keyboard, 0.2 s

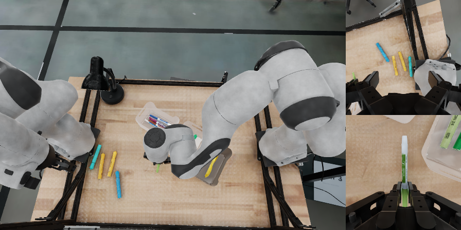R -40 973 216, 0 100 -1, 98 -1 -18, 11. L -343 692 140, 0 100 -1, -95 0 31, 85. Camera 1043, 2 91 42, 100 -2 0

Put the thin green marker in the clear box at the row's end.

R> a6 r35 w21 q13 x11
